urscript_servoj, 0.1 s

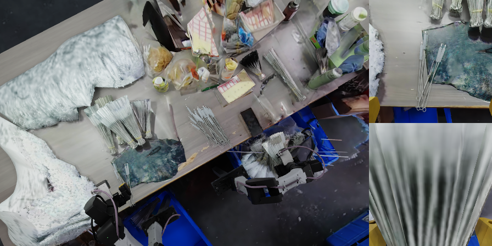R joints -104 92 64 -58 -4 -101, -57 -521 76, 6 -9 -99, -5 -99 9, 75. L joints 14 78 97 -84 6 12, 273 281 297, 45 1 -89, 1 -100 0, 94. Camera 286 -95 1341, 10 -5 -99, -49 -87 0
servoj([-1.8125, 1.6138, 1.1257, -1.0068, -0.0769, -1.7600]) # right
rq_move(53) # right
servoj([0.2441, 1.3555, 1.6987, -1.4679, 0.1078, 0.2108]) # left
rq_move(0) # left

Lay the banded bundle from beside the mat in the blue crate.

servoj([-1.9243, 1.7071, 0.9929, -0.7566, -0.1361, -1.8977]) # right
rq_move(165) # right
